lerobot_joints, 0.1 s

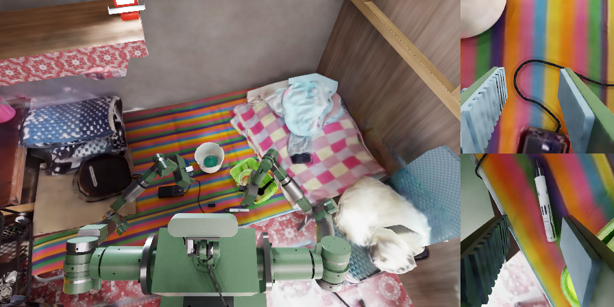R joints 142 -73 -132 -94 70 115 -17, 349 -144 130, -20 27 -94, 94 -21 -26, 37. L joints -116 -81 135 -104 -36 91 17, 486 129 94, 11 -42 -90, -95 -31 3, 39. Camera -117 -45 1359, 51 -2 -86, 0 -100 2
{"right_j1.pos": 141.7, "right_j2.pos": -73.5, "right_j3.pos": -131.6, "right_j4.pos": -93.6, "right_j5.pos": 70.1, "right_j6.pos": 114.6, "right_j7.pos": -16.9, "right_grip.pos": 43, "left_j1.pos": -115.7, "left_j2.pos": -80.8, "left_j3.pos": 135.5, "left_j4.pos": -104.1, "left_j5.pos": -36.3, "left_j6.pos": 90.6, "left_j7.pos": 17.0, "left_grip.pos": 45}

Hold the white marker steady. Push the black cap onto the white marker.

{"right_j1.pos": 142.9, "right_j2.pos": -73.1, "right_j3.pos": -137.7, "right_j4.pos": -98.3, "right_j5.pos": 66.4, "right_j6.pos": 112.7, "right_j7.pos": -19.3, "right_grip.pos": 44, "left_j1.pos": -109.8, "left_j2.pos": -80.0, "left_j3.pos": 137.9, "left_j4.pos": -109.3, "left_j5.pos": -36.1, "left_j6.pos": 86.5, "left_j7.pos": 21.5, "left_grip.pos": 44}
